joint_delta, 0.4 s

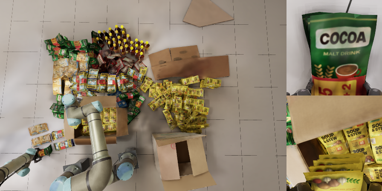R joints 99 -71 94 -100 -74 -143, 502 40 399, -26 24 -94, -50 -86 -9, 64. L joints 142 -39 117 -158 -100 139, 204 660 26, 2 -26 -97, 100 9 -1, 64. Camera 424 -480 1550, 10 -2 -100, -21 -98 0

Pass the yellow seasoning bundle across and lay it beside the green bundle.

R589581402446535727461 L502431501570496495523
